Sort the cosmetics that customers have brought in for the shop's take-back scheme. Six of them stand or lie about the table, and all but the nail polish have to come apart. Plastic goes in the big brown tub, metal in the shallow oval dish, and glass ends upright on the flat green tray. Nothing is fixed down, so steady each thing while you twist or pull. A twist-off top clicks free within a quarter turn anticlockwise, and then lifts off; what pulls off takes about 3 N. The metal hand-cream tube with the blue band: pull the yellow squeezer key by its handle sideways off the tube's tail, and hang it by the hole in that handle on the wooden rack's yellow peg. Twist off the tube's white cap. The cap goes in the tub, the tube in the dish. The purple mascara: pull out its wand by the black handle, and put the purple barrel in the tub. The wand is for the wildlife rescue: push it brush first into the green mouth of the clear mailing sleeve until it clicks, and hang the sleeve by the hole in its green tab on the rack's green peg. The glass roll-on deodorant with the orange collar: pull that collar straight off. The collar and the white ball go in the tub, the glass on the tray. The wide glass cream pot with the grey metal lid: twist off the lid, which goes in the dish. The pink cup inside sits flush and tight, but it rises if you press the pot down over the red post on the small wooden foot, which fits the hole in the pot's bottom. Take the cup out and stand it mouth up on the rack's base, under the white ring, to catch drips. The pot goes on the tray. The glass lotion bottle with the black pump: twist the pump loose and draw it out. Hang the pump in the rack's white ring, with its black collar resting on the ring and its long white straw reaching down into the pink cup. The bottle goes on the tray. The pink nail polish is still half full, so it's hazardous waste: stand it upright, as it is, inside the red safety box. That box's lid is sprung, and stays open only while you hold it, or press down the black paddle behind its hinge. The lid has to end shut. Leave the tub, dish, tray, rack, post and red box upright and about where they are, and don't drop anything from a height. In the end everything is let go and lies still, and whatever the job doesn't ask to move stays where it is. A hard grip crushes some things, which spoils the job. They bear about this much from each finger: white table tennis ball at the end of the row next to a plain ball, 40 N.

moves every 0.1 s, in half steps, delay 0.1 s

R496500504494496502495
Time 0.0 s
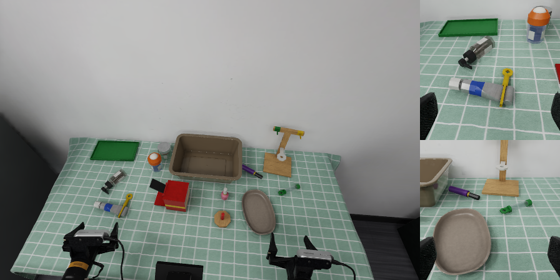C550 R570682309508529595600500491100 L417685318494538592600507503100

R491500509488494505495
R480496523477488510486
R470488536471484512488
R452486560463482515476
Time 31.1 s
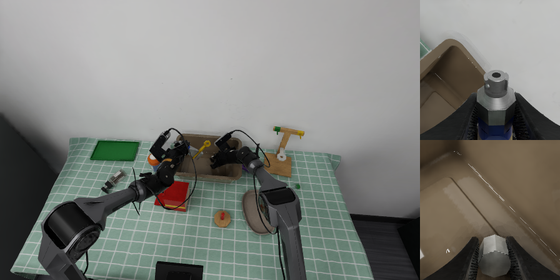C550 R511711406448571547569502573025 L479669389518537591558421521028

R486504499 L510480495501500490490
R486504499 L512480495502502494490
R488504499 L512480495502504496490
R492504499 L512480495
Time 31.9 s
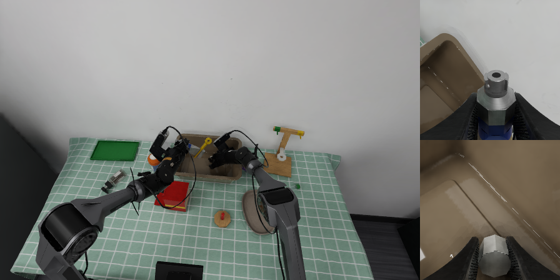C550 R509711406447571547568503573025 L480667389520537591553418522028

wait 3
R500500498500500500514
R500500498500500500514
R500500498500500500512
hold
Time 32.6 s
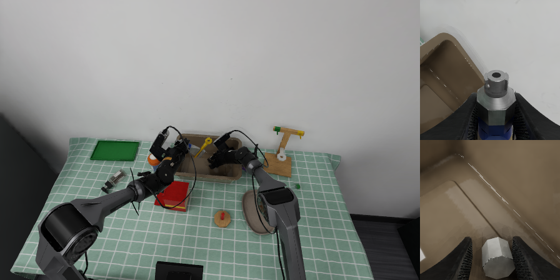C550 R509711406447571547568503573037 L481667389520537591553418522028

hold
hold
hold
R511488491
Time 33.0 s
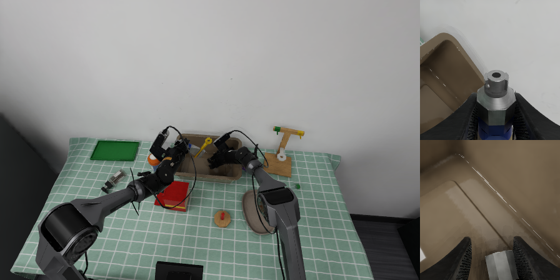C550 R509711406447571547569503573038 L481667389520537591553418522028

R519476483
R521448484
R517426491
R515400491502508502500
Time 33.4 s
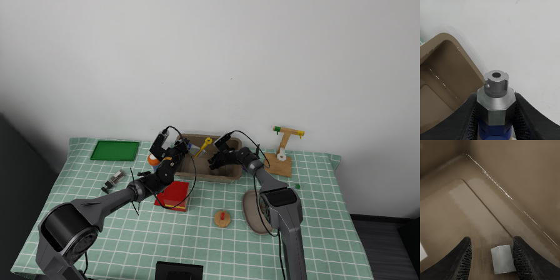C550 R510707403447571547568503573038 L481667389520537591553418522028

R513386485498514504500
R510390465499540512495
R504402446500564522495
R503414430505576536493
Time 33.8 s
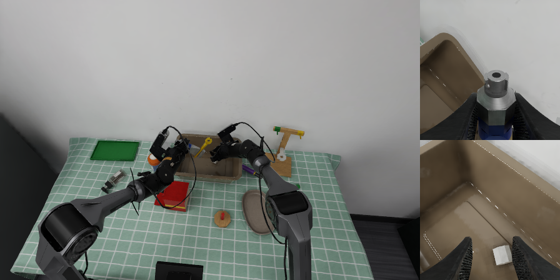C550 R512689399450569553577507563035 L481667389520537591553418522028

R503416428511578545495
R503414430516568555500
R501408434519562565500
R486414447519546567500
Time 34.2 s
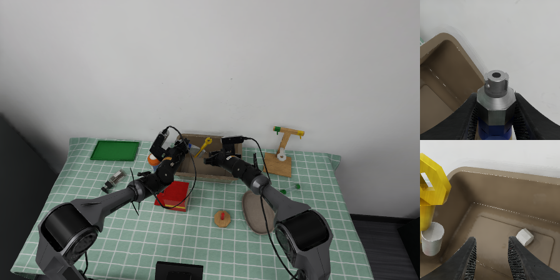C550 R511677385462556573592526528029 L481667389520537591553418522028

R473420458521534569500
R470436474518520555500
R475450484517512541500
R487466493512506523500
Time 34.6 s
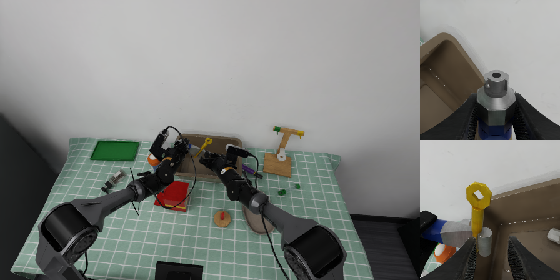C550 R507667378462537585582555513029 L481667389520537591553418522028

R496478498509502511500
R498486502506500502500
R498490502
R500490502506498498500
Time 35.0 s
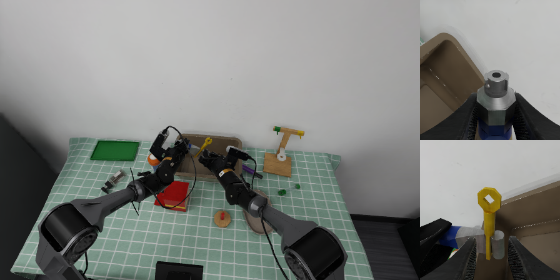C550 R506665377461533586578561512029 L481667389520537591553418522028

R500490504
R500490504
R500492502
R500494502
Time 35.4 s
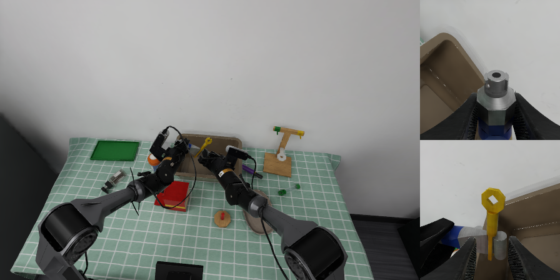C550 R506664377461532586579560514029 L481667389520537591553418522028

R502496502
hold
hold
hold
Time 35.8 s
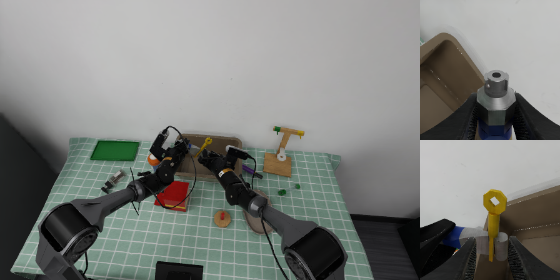C550 R506664377461531586579560515029 L481667389520537591553418522028

hold
R495504514496504502500
R490510529492506503500
R483518543488506503500
R479534548484504501500
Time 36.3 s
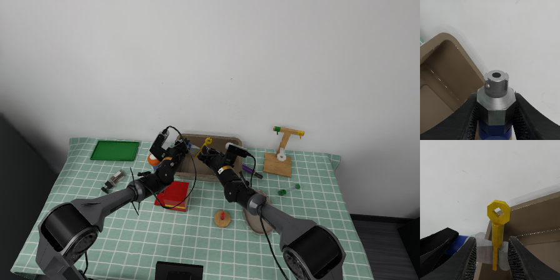C550 R505662380462530588578561513029 L481667389520537591553418522028

R477540544486502499500
R481538539490500499500
R490532525492500499500
R495524512494500498500
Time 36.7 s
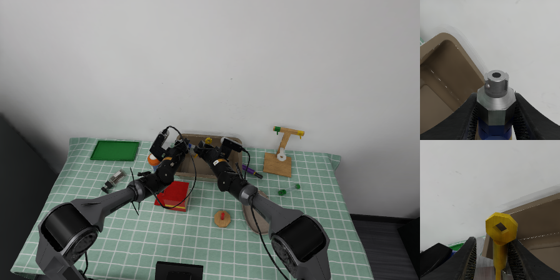C550 R502665387463533587577563509029 L481667389520537591553418522028

R498520504494498498500
R498518502494498498500
R498518500494498498500
R498518500494498496500
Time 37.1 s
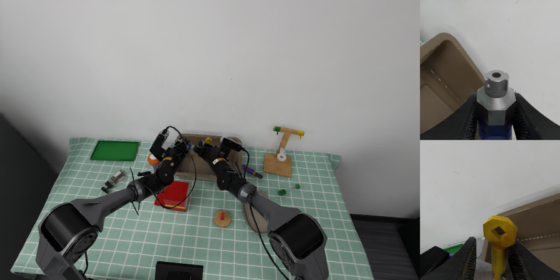C550 R502665388463533587577563509029 L481667389520537591553418522028

R498516500
R500510500
R500506500
R502502502
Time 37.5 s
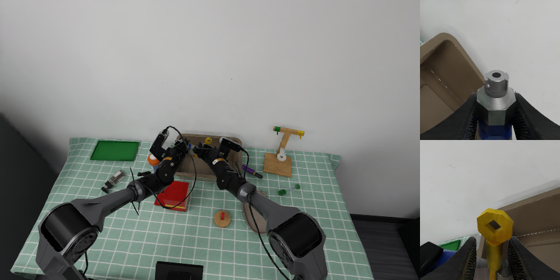C550 R501667388463536586578562508029 L481667389520537591553418522028

R500500502
R500498500500502502471
R500498500502500500471
R500498498502500500485
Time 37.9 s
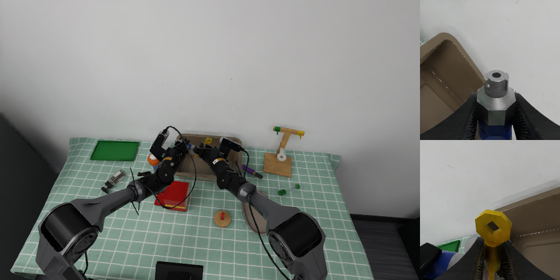C550 R501667388463536586578562508014 L481667389520537591553418522028

R500500500500500500488
R500500500500500500488
R500500500500500500488
R504492502502502502490 L496504498
R508486505506504502490 L496510498498498502490
R511478507508504503490 L494516498
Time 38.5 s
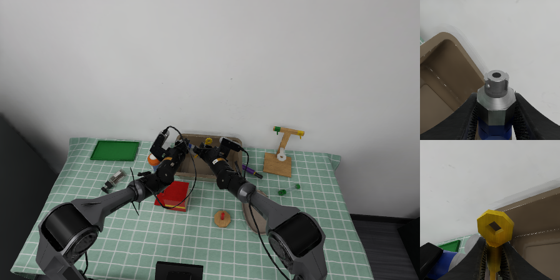C550 R501667388463536586578562508013 L481667389520537591553418522028

R515470509510506505490 L492520499496500504490
R519462513512508505490 L492526497496500506490
R523456514512510505490 L492532497495500508490
R525448518515510507490 L492538495493500509490
